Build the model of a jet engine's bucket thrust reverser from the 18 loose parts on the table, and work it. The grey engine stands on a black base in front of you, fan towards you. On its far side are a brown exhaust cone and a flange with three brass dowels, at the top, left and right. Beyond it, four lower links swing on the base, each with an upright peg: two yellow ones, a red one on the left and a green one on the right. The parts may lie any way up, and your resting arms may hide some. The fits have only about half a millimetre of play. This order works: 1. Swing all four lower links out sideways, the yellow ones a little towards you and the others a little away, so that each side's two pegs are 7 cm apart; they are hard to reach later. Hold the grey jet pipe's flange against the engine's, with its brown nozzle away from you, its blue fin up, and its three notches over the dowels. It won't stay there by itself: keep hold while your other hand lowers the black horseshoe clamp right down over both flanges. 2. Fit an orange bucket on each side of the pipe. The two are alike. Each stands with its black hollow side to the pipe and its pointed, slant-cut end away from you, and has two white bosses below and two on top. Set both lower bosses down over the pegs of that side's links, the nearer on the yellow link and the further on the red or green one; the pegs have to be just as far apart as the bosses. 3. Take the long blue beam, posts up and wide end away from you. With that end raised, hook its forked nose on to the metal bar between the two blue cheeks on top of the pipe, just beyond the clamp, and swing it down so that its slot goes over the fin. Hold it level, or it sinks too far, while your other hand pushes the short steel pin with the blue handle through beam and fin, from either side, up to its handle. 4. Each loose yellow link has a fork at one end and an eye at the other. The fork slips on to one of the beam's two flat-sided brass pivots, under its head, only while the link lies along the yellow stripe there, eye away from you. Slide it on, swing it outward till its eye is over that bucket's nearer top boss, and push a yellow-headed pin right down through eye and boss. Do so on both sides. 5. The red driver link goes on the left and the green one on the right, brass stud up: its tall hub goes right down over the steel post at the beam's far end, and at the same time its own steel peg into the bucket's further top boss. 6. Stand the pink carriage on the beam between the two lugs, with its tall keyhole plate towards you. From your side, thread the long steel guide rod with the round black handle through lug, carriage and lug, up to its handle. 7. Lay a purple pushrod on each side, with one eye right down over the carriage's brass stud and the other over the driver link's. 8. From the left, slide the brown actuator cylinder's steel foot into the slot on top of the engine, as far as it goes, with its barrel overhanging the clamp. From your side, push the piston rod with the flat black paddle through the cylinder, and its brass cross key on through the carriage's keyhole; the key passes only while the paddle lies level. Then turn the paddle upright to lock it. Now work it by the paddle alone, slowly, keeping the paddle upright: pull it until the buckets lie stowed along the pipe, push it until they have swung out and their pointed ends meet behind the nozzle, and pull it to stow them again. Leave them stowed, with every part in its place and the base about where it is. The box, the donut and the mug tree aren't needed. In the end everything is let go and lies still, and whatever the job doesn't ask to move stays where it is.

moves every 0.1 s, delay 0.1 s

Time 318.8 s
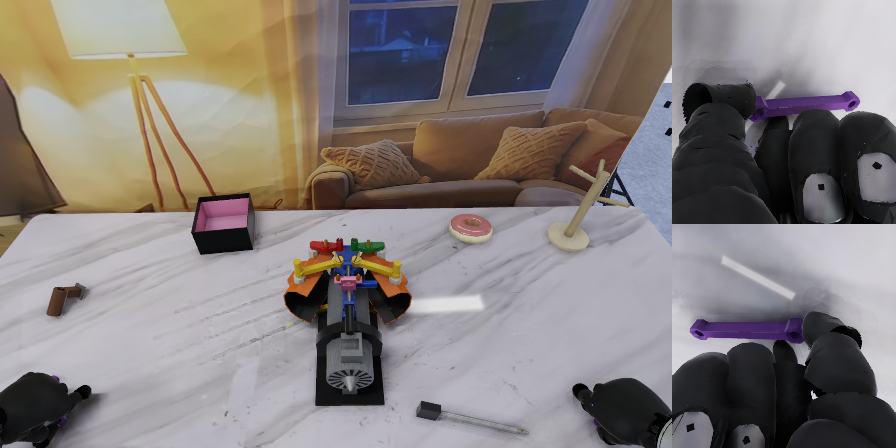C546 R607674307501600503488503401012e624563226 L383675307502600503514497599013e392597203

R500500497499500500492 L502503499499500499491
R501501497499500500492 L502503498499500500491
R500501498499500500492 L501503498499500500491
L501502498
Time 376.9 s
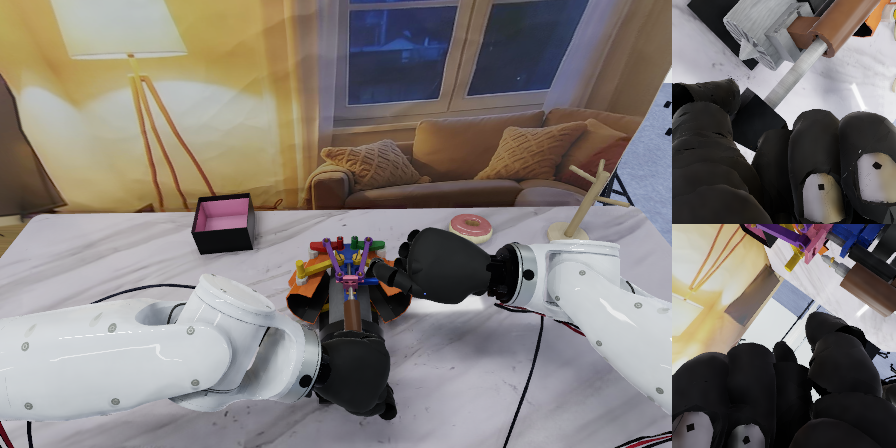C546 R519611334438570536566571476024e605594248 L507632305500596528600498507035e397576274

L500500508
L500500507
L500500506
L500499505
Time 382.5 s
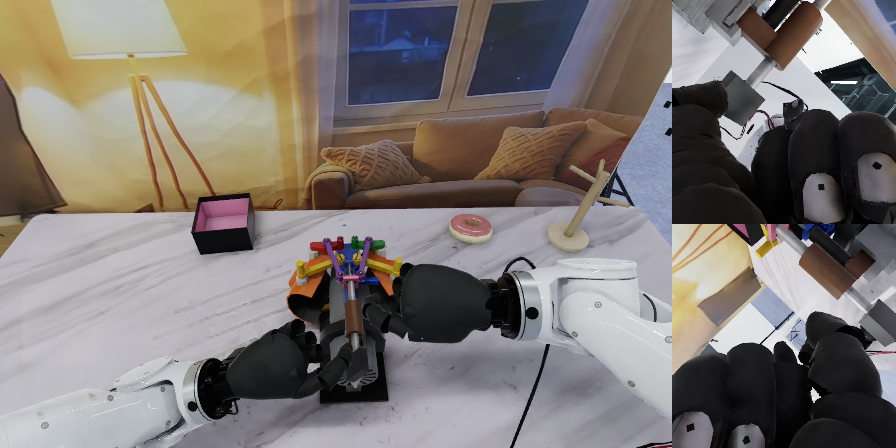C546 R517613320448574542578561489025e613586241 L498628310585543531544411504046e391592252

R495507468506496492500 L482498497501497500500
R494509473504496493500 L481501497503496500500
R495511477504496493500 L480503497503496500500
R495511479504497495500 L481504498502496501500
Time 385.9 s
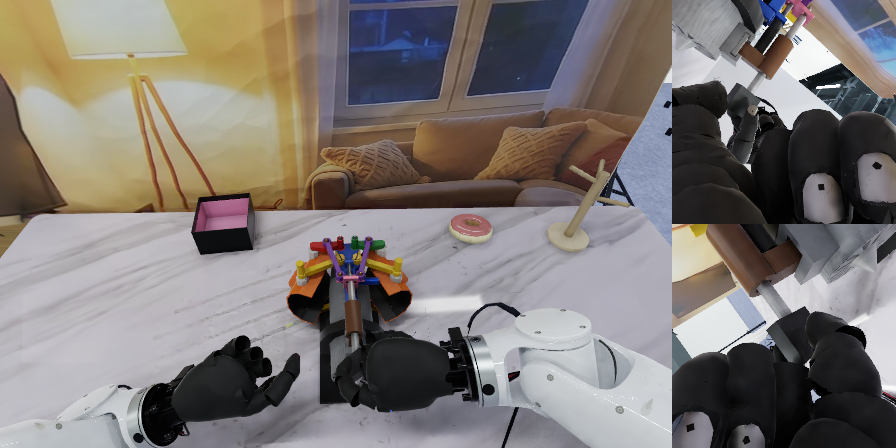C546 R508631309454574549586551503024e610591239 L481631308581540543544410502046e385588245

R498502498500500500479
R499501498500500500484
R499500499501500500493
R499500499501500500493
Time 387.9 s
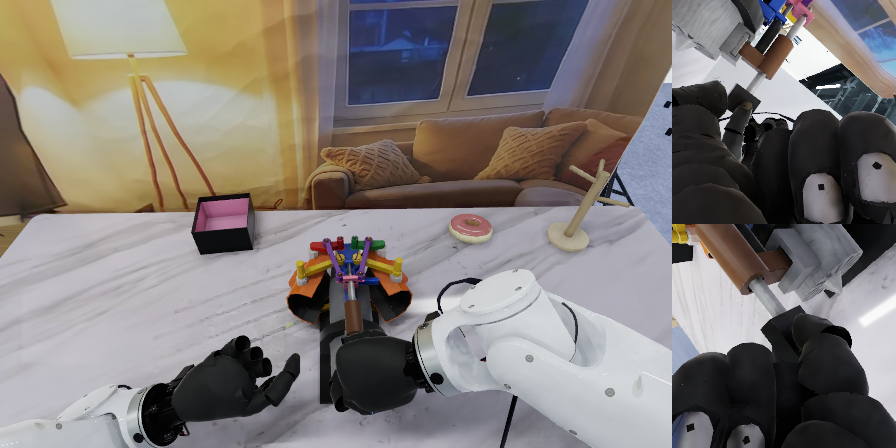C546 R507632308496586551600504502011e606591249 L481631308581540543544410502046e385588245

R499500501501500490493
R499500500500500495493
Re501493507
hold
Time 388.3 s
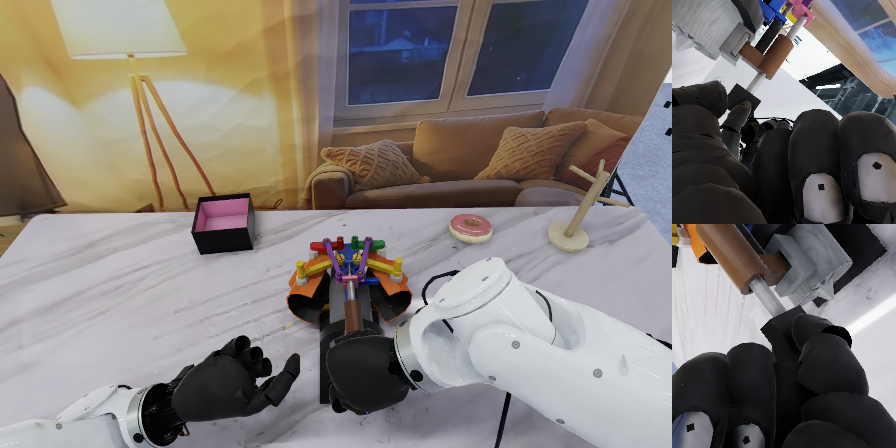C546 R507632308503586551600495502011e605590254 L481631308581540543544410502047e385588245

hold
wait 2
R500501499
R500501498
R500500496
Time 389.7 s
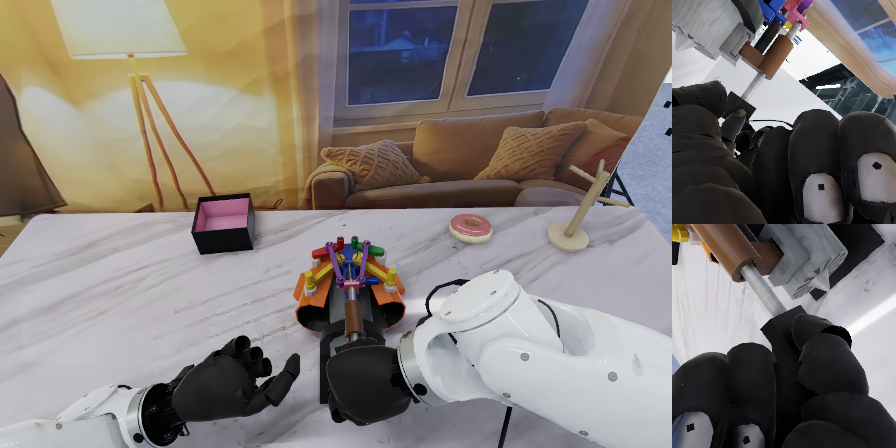C546 R507632305502586551600497502011e609582256 L481631308581540543544410502047e385588245

R500500493
R500500493
R500500494e503490503
R499500495e502491504
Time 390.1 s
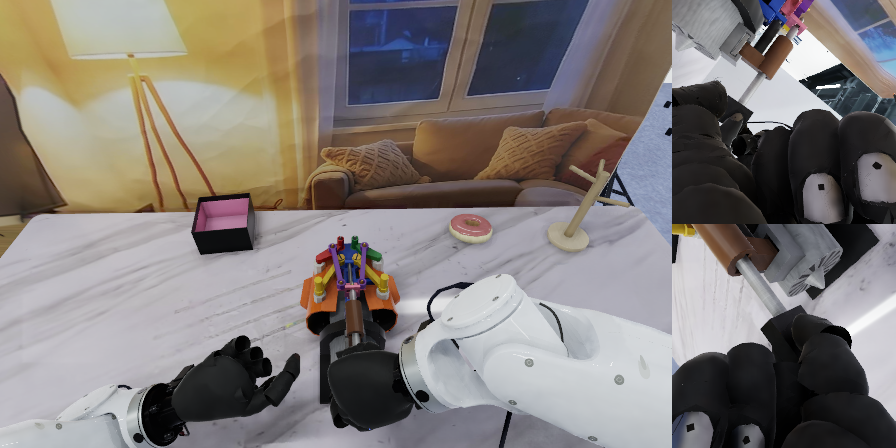C546 R507632304502586552600496502011e610580256 L481631308581540543544410502047e385588245

R500501496
R500500497
R500500497
R499501497
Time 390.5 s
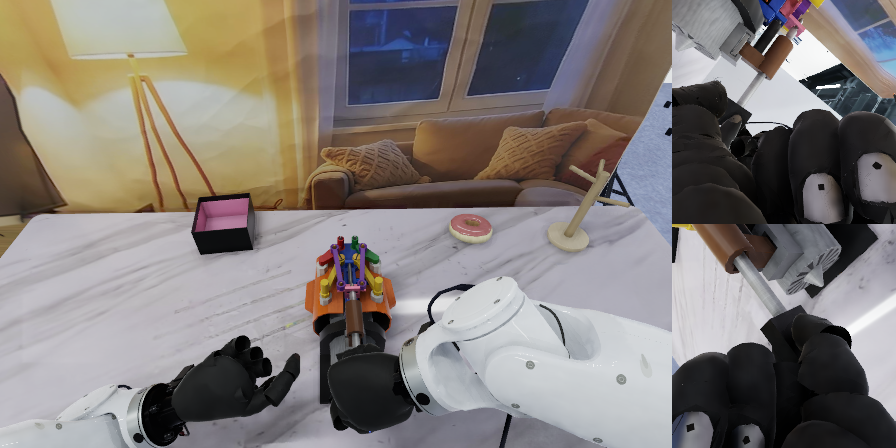C546 R507632303502586552600496502011e611578257 L481631308581540543544410502047e385588245

R499501497
R499500498
hold
hold
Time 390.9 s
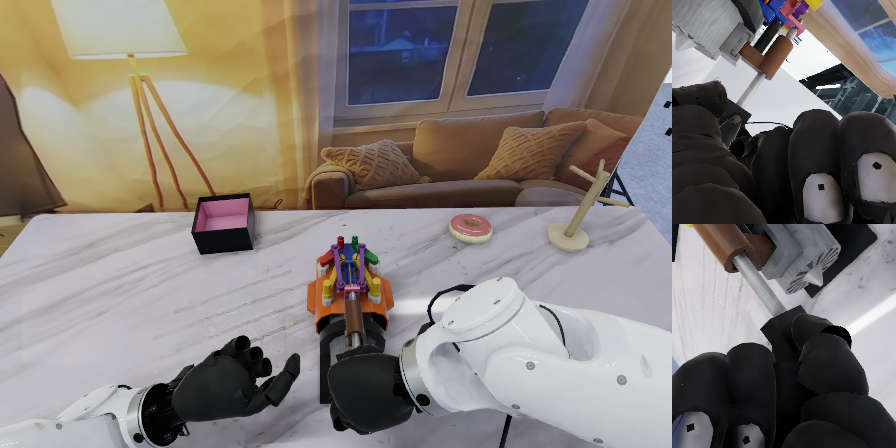C546 R507632303502586552600496502011e611578257 L481631308581540543544410502047e385588245

hold
hold
hold
hold
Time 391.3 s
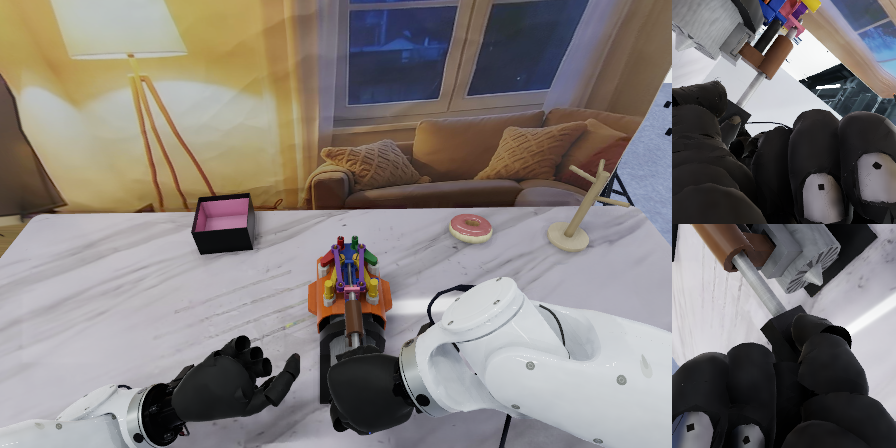C546 R507632303502586551600496502011e611578257 L481631308581540543544410502047e385588245

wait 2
R500500501
R500500502
R500500504500500501493
R500500505500501502493
R501500506e501491505
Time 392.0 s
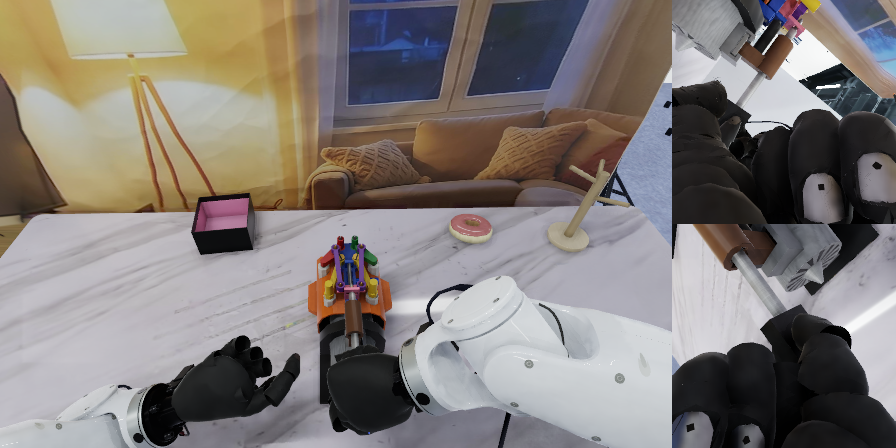C546 R507632303501586551600498503011e611577258 L481631308581540543544410502047e385588245

R502500507e501489507
R503500509
R503500510
R502500509
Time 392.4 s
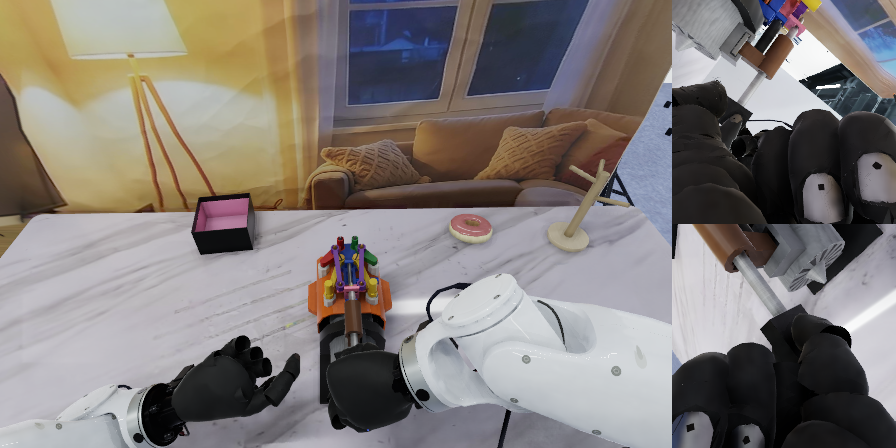C546 R506632304500586550600498503011e611575259 L481631308581540543544410502047e385588245

R502500509
R502500508
R503500508e500495504
R503500508e500494503
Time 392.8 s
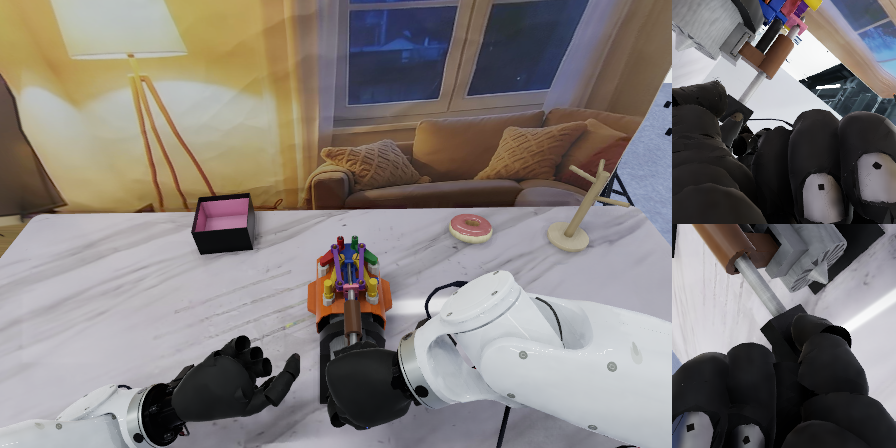C546 R506632304500587550600499503010e610575260 L481631308581540543544410502047e385588245

R503500508
R503500508
R504500508
R503499508
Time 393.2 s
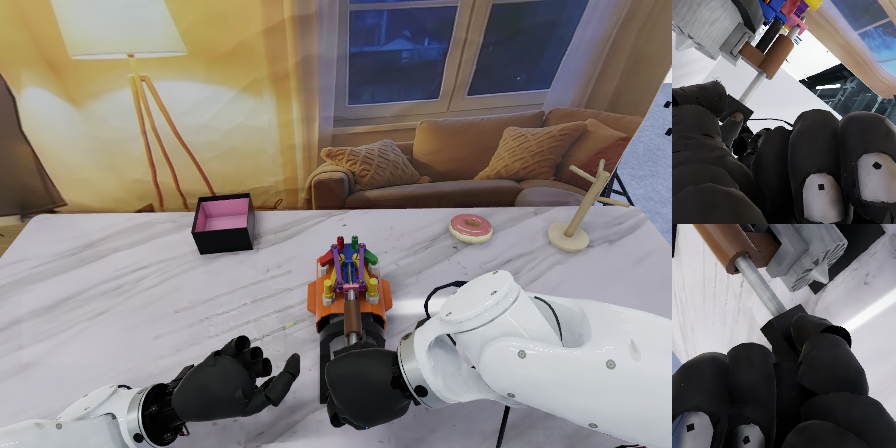C546 R506632304500587550600498503010e610574260 L481631308581540543544410502047e385588245

R503499508
R503500507
R503500507
R503499507
R503499507
R503500507
R503500507
R503500506
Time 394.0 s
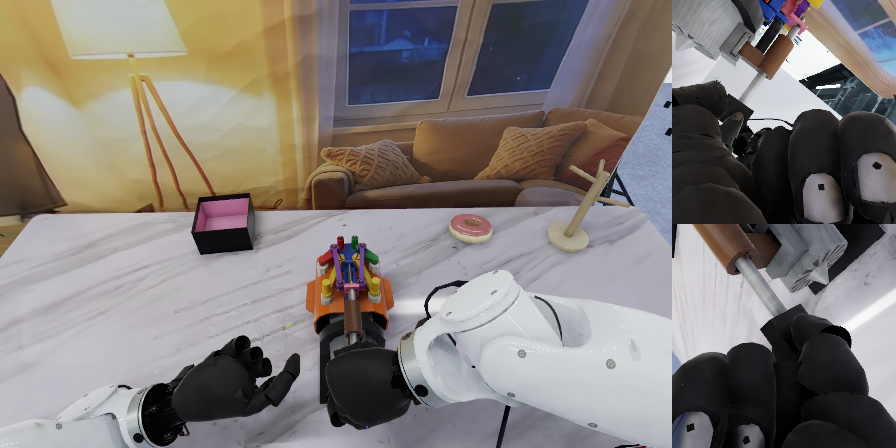C546 R506632304500587550600499503010e610574260 L481631308581540543544410502047e385588245

R503499506
R503499506
R502500505
R502500504
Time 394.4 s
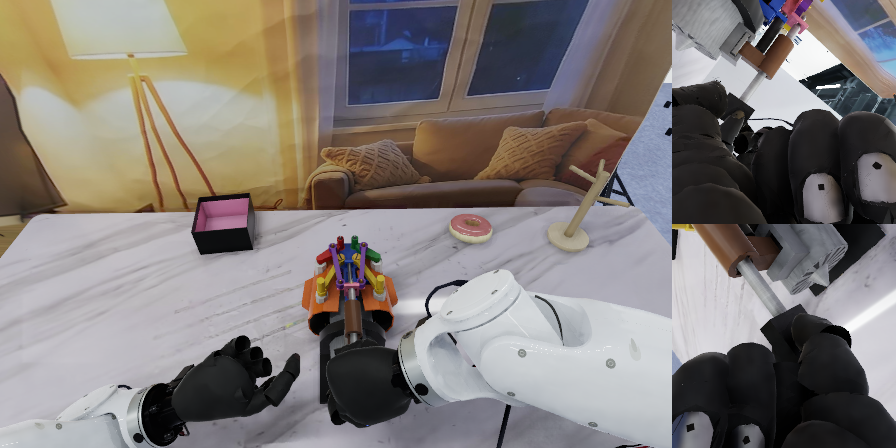C546 R506632305500587550600499503010e610574260 L481631308581540543544410502047e385588245

R502500504
R502500504
R502500504
R502500503
R502500503
R502500503
R502500503
R502500503
R502500503
R503499503500499501493
R504498503499498502493
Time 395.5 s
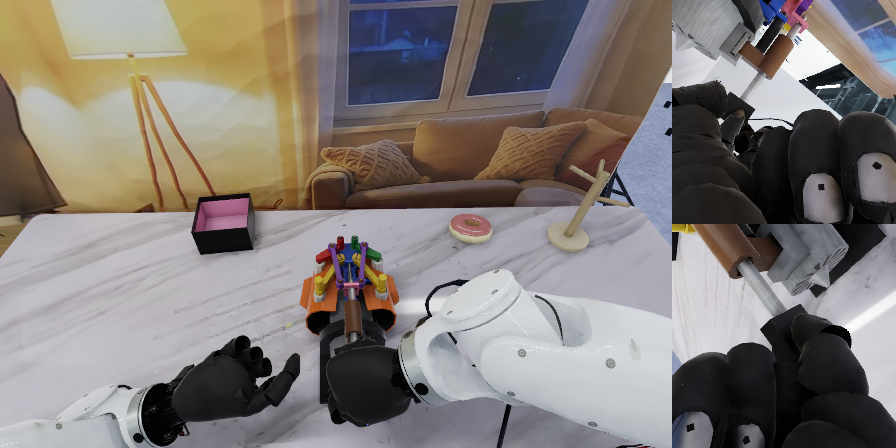C546 R507632305499587550600499504010e611574260 L481631308581540543544410502047e385588245

R503499504
R501499503
R500499503
R500499504
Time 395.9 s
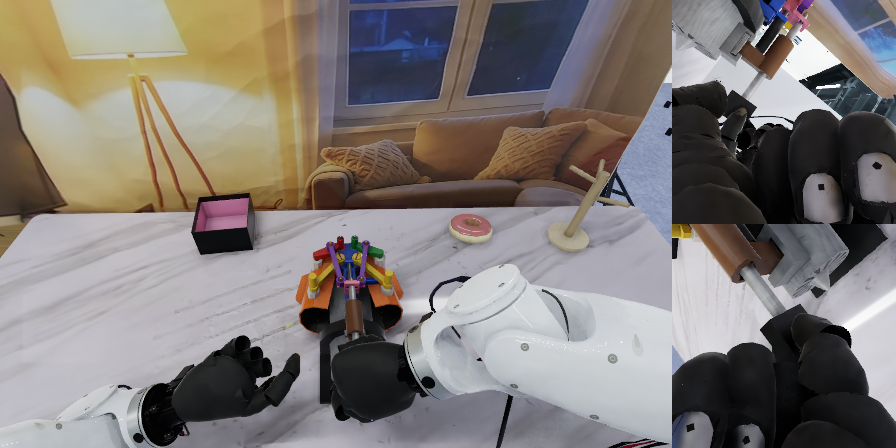C546 R507632306498587549600500504010e611573260 L481631308581540543544410502047e385588245

R500499505e499493505
R500499505e499492506
R500499505
R500499504
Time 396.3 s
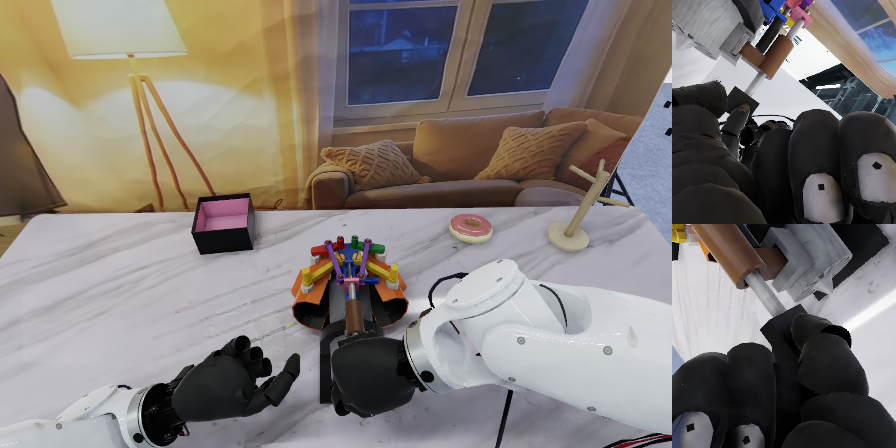C546 R507632308498587550600500504010e611571261 L481631308581540543544410502047e385588245

R500500502
hold
hold
hold
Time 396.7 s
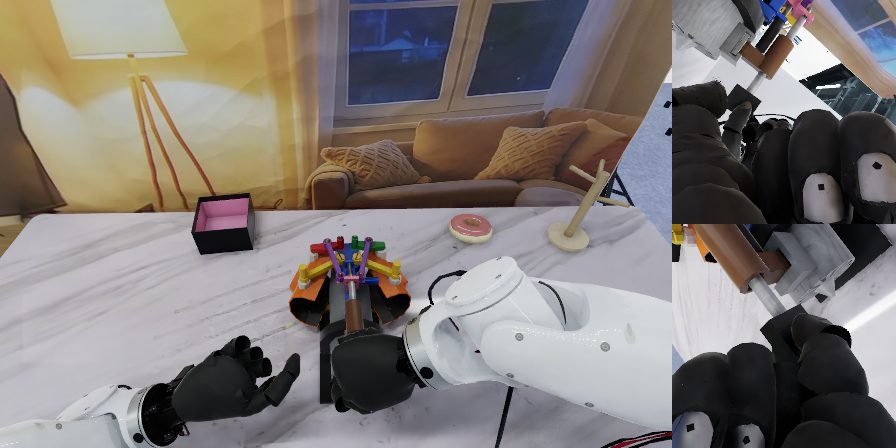C546 R507632308498587550600500504010e611571262 L481631308581540543544410502047e385588245

hold
hold
hold
R499499501499501501493
R498499501
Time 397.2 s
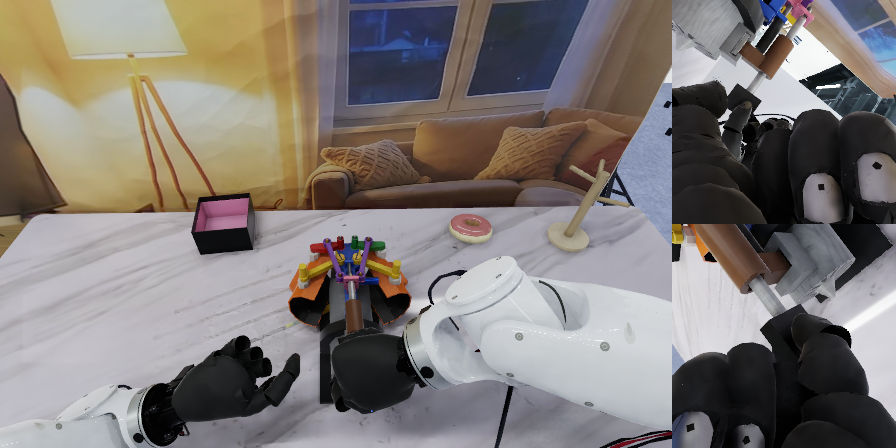C546 R507632309498587550600500504010e610571262 L481631308581540543544410502047e385588245

R499500502
R499500502
R499500503
R499500504
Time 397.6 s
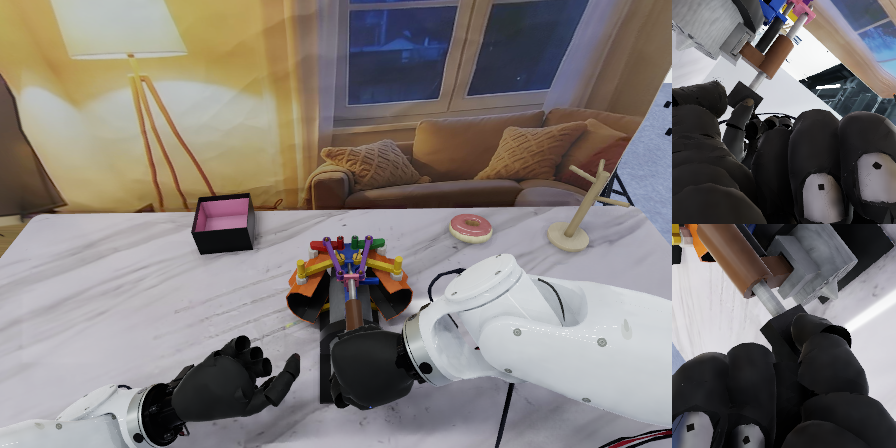C546 R507632310498587549600501503010e610571262 L481631308581540543544410502047e385588245

R499499504
R499499504
R499499504
R499499504e499494504
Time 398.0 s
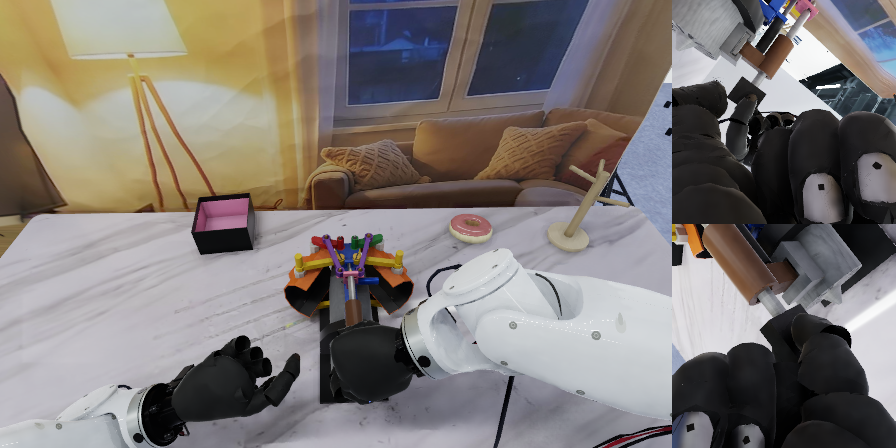C546 R507632312498587549600501503010e610571263 L481631308581540543544410502047e385588245

R499499502e500494503
hold
hold
hold
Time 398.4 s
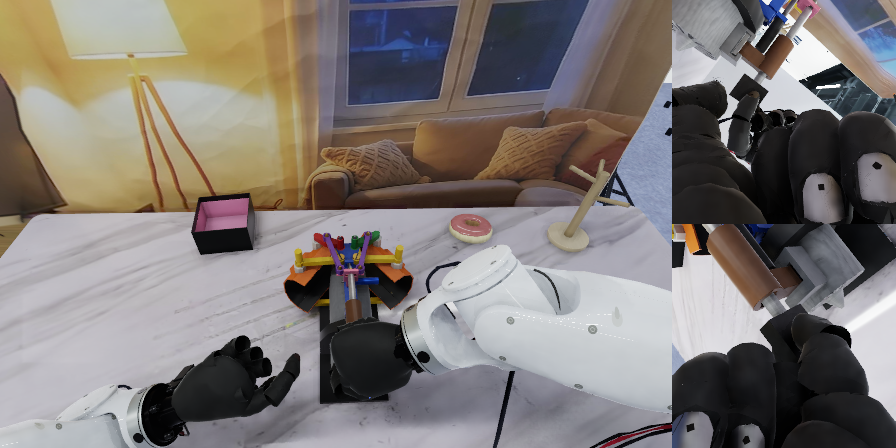C546 R507632312498587549600501503010e609570264 L481631308581540543544410502047e385588245

R499500500500501501493
R499500502
R499500503
R500500503
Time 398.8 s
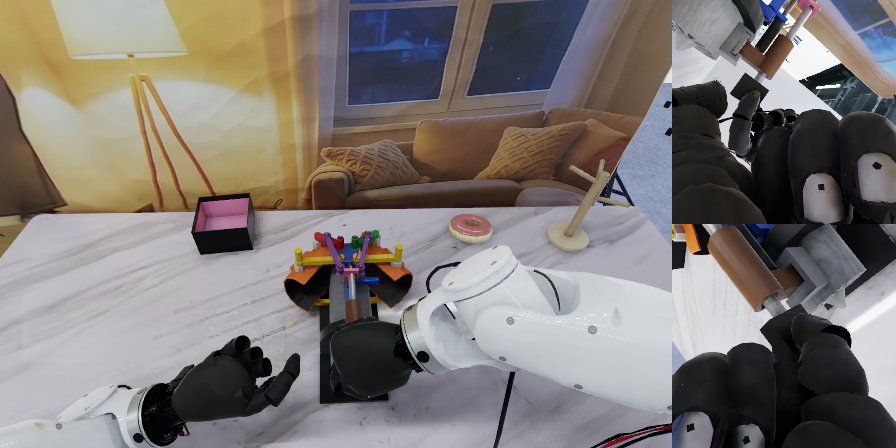C546 R507632313498587549600501502010e609570264 L481631308581540543544410502047e385588245

R500500503
R500500503
R500500503
R500500503
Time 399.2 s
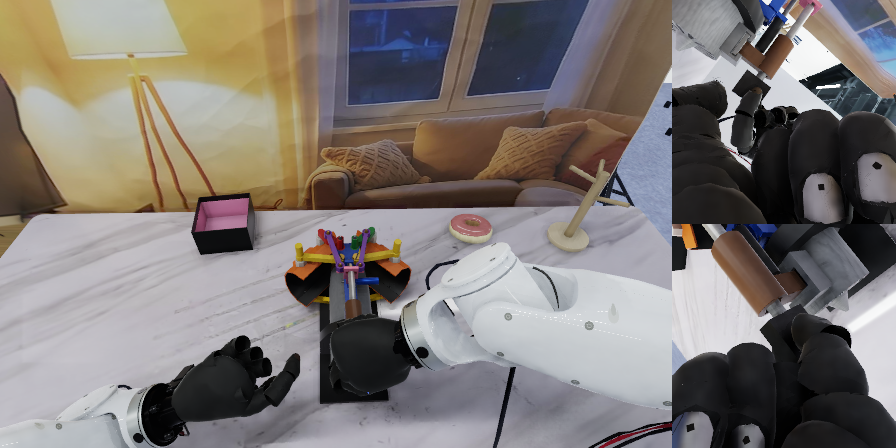C546 R507632314497587549600502502010e609570265 L481631308581540543544410502047e385588245

R500500504
R500500504e499494504
R500500504e499494504
R500499504
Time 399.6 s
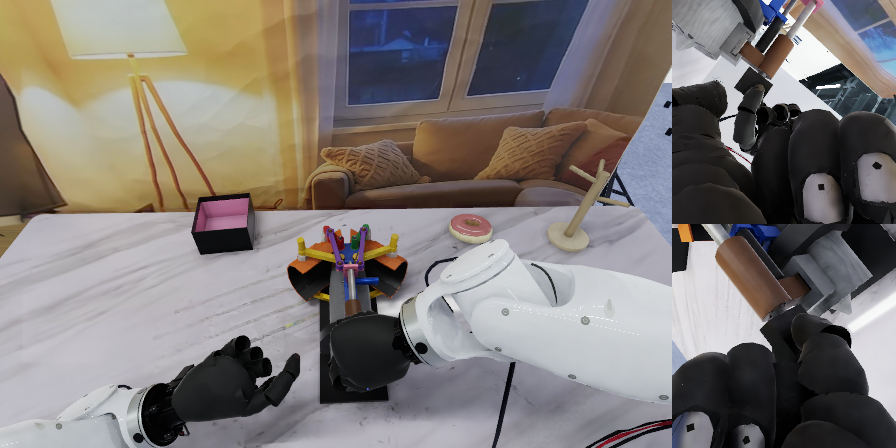C546 R507632315497587549600502502010e609569266 L481631308581540543544410502047e385588245

R500500502
hold
hold
hold
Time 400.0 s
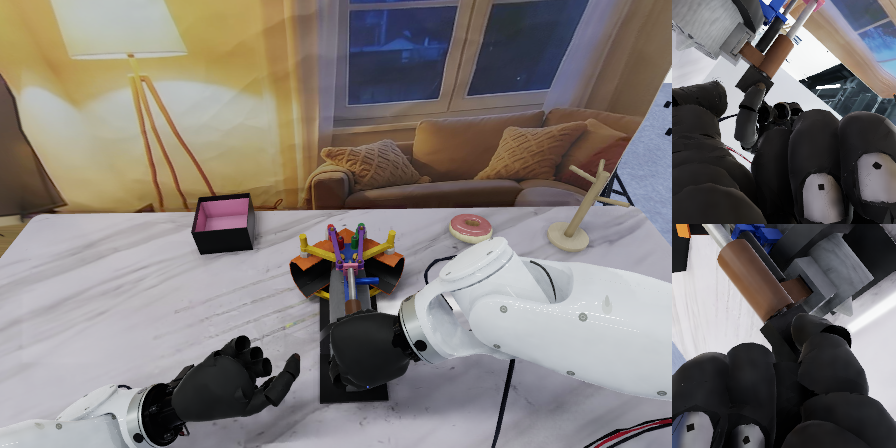C546 R507632316497587549600502502010e608569266 L481631308581540543544410502047e385588245

R500500499
R500500498
R500500496
R500500495
R500500494
R499501493
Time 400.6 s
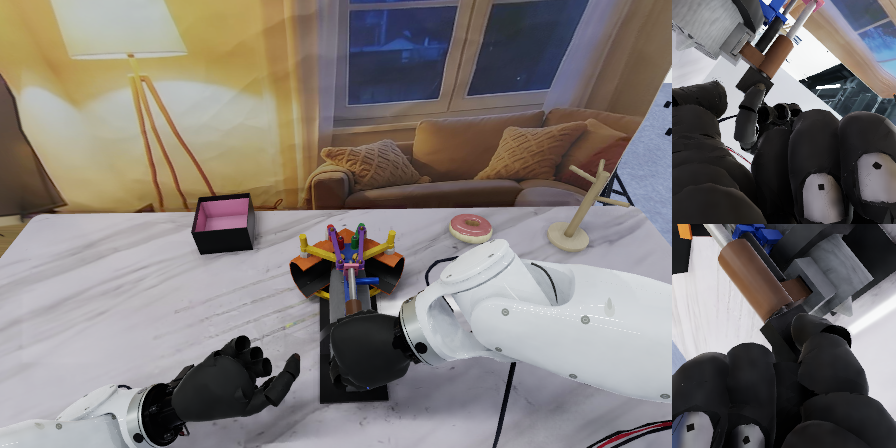C546 R507632315498587550600501502010e609569266 L481631308581540543544410502047e385588245

R499501492
R499501491
R499501490
R499501490
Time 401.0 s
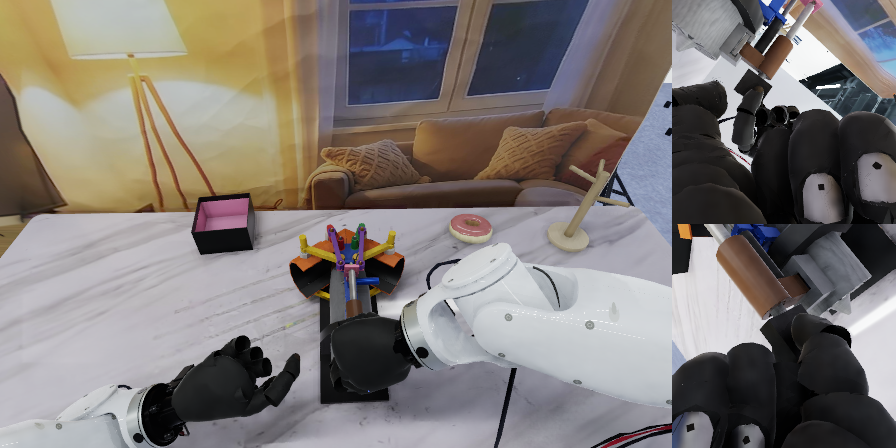C546 R507632314498586551600501501010e609569265 L481631308581540543544410502047e385588245

R499501489
R498501489
R498501489
R498501489
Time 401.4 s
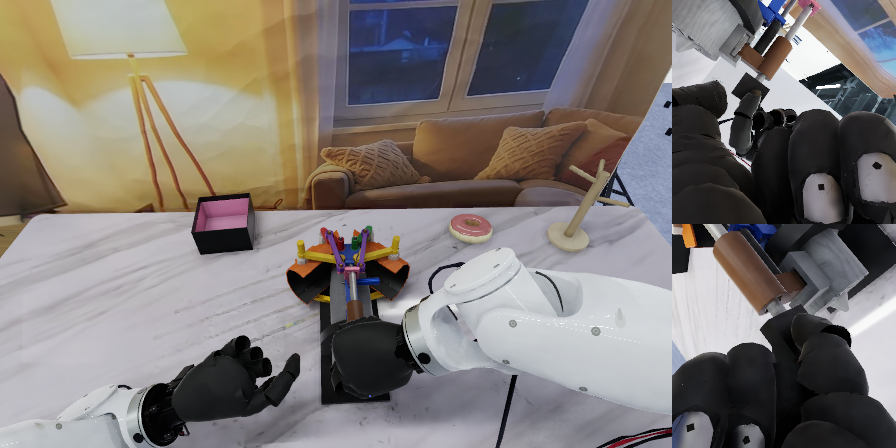C546 R507632313499586551600501501010e610569264 L481631308581540543544410502047e385588245

R498501491e501496501
R498501492e500496502
R498501494
R498500494
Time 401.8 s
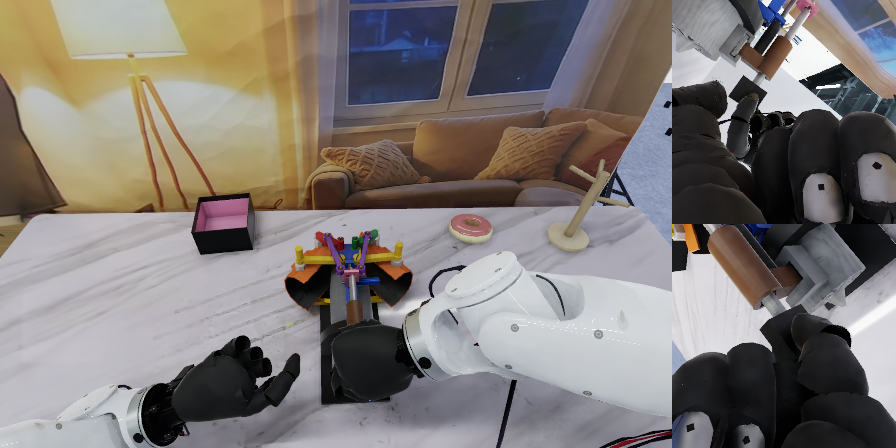C546 R507632312498586550600501501010e610568264 L481631308581540543544410502047e385588245

R498500495
R498501495
R499501496
R499501496
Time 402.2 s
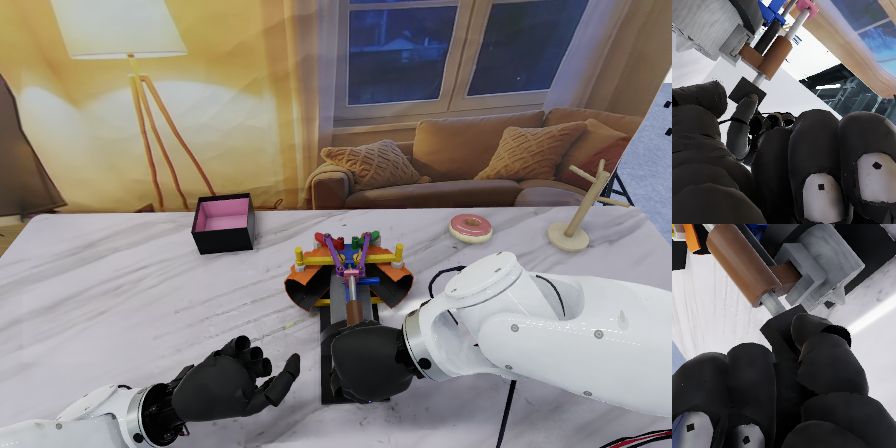C546 R507632311498587550600501501010e610567264 L481631308581540543544410502047e385588245

R499500497
hold
hold
hold
